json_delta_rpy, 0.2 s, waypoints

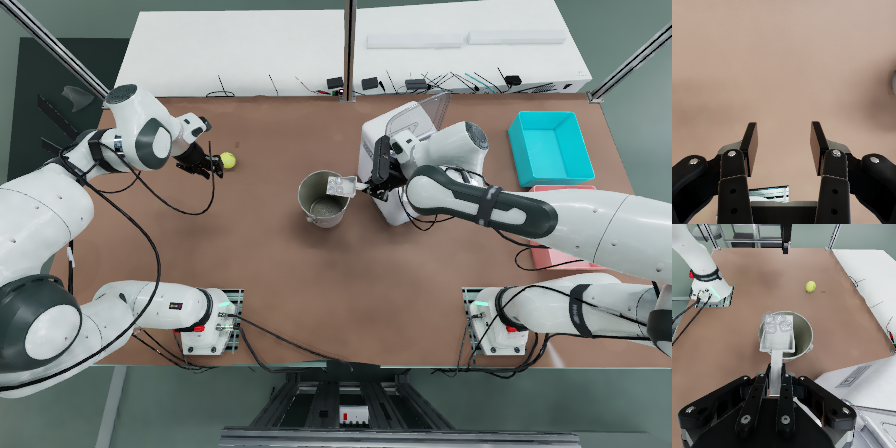R 344 -43 308, 9 56 -83, 99 -12 3, 19. L 413 457 273, 0 -12 -99, -1 -99 12, 45. Camera -31 43 1066, 32 1 -95, 0 -100 -1

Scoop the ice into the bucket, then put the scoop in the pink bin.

{"right": {"position": {"x": 17.8, "y": 58.6, "z": -11.3}, "rotation": {"roll": 1.7, "pitch": 1.7, "yaw": -2.0}, "grip": 0.00}, "left": {"position": {"x": -0.1, "y": 0.8, "z": 0.0}, "rotation": {"roll": 0.3, "pitch": -0.4, "yaw": -0.4}, "grip": 0.50}}
